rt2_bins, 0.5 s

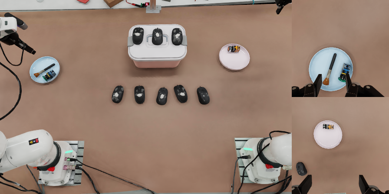R 537 -553 419, -14 -5 -99, -4 -100 5, 89. L 532 668 214, 8 -12 -99, -56 -83 5, 50. Camera -37 31 1053, 32 2 -95, -1 -100 -3

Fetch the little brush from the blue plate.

0 128 128 128 128 128 128 0 122 146 79 126 115 93 112
